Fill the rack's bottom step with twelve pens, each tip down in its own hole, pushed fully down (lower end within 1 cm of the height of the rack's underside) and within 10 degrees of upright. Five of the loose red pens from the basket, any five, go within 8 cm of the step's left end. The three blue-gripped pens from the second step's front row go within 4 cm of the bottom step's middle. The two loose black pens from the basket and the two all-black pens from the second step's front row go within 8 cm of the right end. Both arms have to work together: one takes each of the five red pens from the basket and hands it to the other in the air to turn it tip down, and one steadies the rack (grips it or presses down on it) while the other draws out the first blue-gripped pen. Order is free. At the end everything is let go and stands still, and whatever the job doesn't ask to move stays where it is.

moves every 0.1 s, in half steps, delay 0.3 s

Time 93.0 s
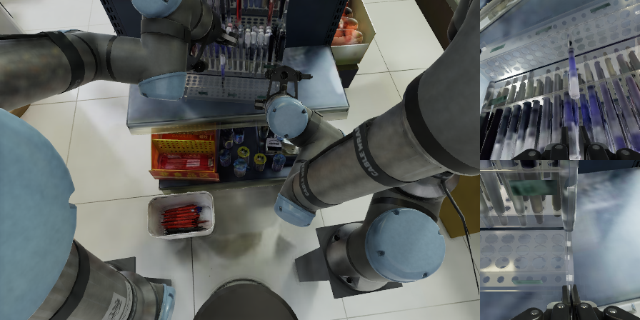C566 R526672373506574566600500491005 L489631390527579555410499544014

L506504504
L504504502
L504502500
L504502500
hold
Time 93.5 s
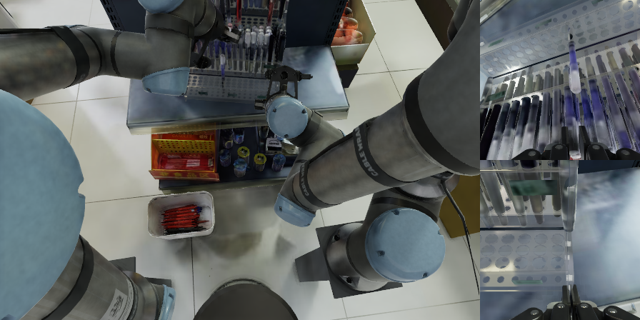C566 R526672373506574566600500491005 L490631392527579555410499544014

hold
hold
L500500500498502498486
L500500500500502498486
L500500502500502498486
hold
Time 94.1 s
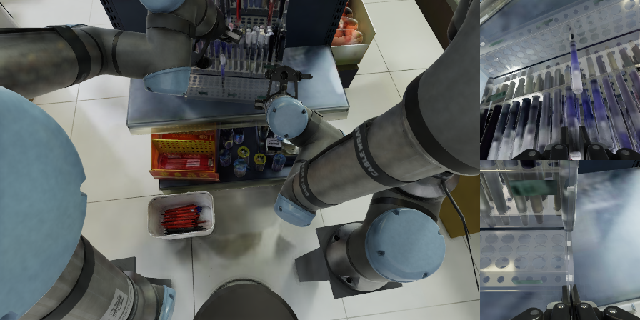C566 R526672373506574566600500491005 L490631392527579555411499545014

L498500502500500500491
L498500502500500500491
L498500500500500502491
hold
L498472500
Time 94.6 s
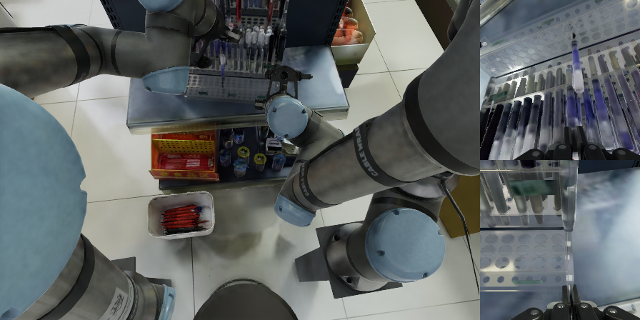C566 R526672373506574566600500491005 L491631393528579555411500546009

L500446500
L500410500
L502384500
L502380498
L502384498
L501402486
L501418476
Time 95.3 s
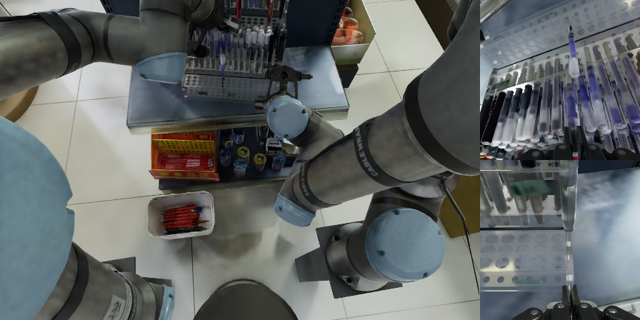C566 R526672373506574566600500491005 L490623393528579554411500545009

L500444460
L501466448500498498491
L507494450500494498491
L512520457500488498491
L523548473500482498491
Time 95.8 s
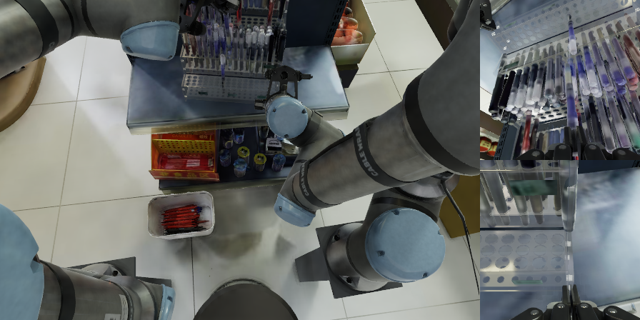C566 R526672373506574566600500491005 L490609391528579555411500546009

L531570486500476498491
L528588497500480498491
L524604503500484500491
L518596505500490500491
L512586505500494500491
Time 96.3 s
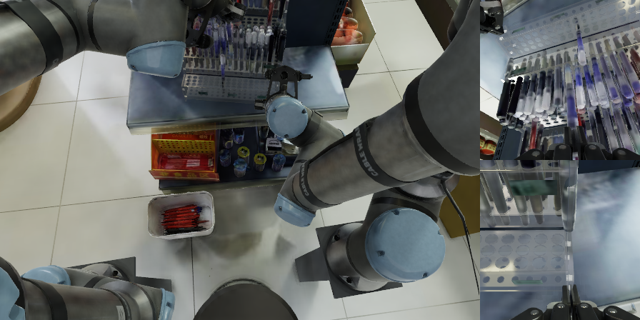C566 R526672373506574566600500491005 L492613386524579556408500539009

L508560502
L504538500
L504522498
L502512498
L502506498
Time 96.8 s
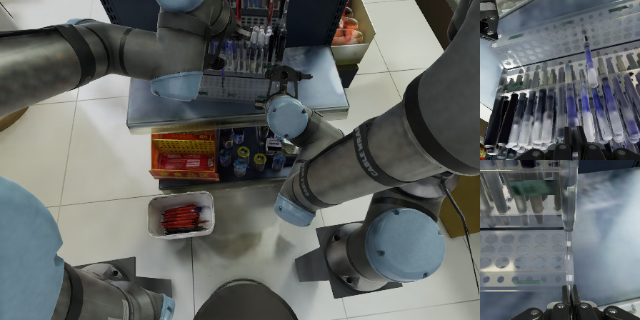C566 R526672373506574566600500491005 L494626387521579558406500534009

L502504498
L502502498
hold
hold
hold
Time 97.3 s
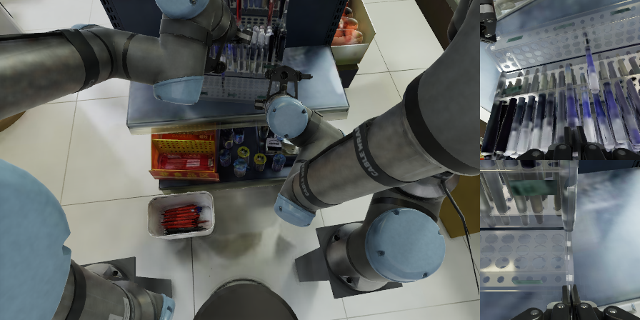C566 R526672373506574566600500491005 L494627387521579558406500534009

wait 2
L500512500
L500526500
L500544500
L500560500
L500570500
L500574500
L500572500
L500566500
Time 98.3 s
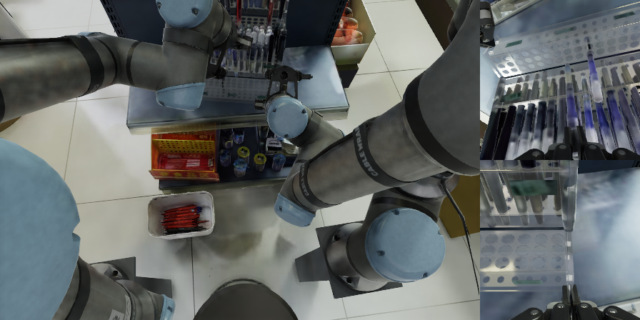C566 R526672373506574566600500491005 L495632386521579558406501534009

L500558500
L500552500
L500536500
L498524500
L498514500
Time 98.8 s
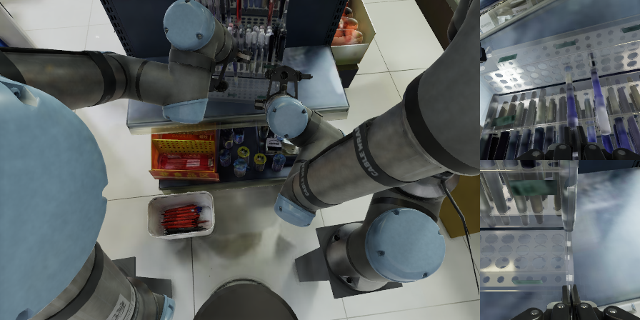C566 R526672373506574566600500491005 L495643386521579558406501534009

L498508500
L500504500
hold
hold
hold
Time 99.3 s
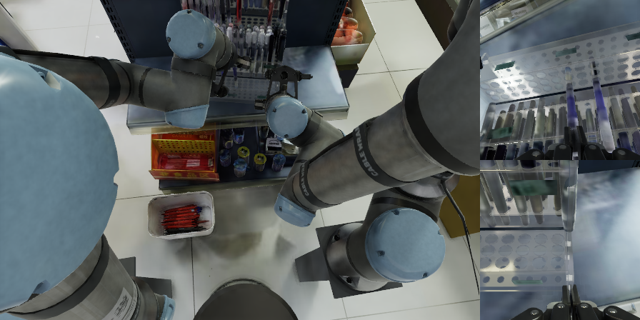C566 R526672373506574566600500491005 L495646386521579558406501534009

hold
L500498500500500500514
L500496500500500500505
L498482494500500500505
L499468488500500500505
L495452486500492500500
L491442483500486500500
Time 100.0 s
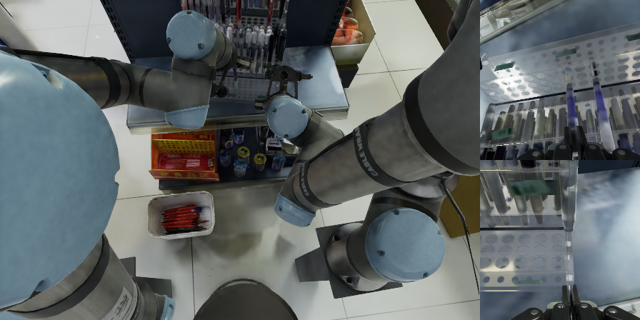C566 R526672373506574566600500491005 L495646386521579558406501534013

L478442493500462500500
L466440504500442500500
L453442516500422500500
L445444523502406500500
L449450521502412500500
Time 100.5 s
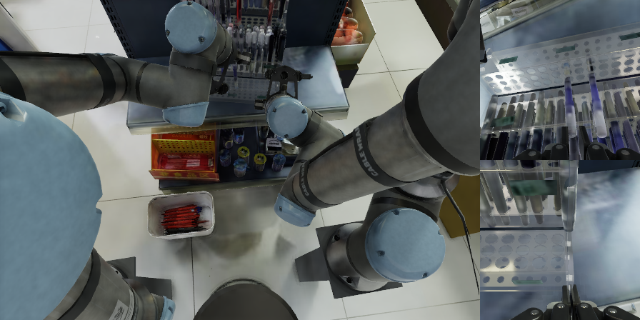C566 R526672373506574566600500491005 L493640384517579559404500528013

L455458520502422502500
L469472514502444502500
L481482509502466502500
L492488506500480500500
L496494502500490500500
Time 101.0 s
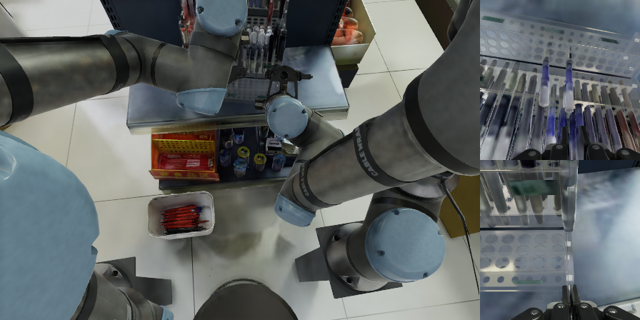C566 R526672373506574566600500491005 L486633387491579560401500485013

hold
hold
hold
hold
hold
